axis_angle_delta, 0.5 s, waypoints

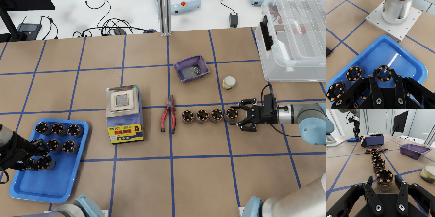R 477 -272 30, 21 86 -46, 97 -24 -1, 72. L 300 507 65, -30 -23 -93, -61 79 0, 51. Camera 179 -8 793, 41 4 -91, -3 -100 -6

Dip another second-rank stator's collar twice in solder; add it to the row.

right position: -0.2 -1.1 5.5; rotation: -0.68 -0.73 -0.09 0.2; gripper: 7.2
left position: 0.2 -0.4 5.3; rotation: -0.38 -0.10 0.92 1.0; gripper: 1.1
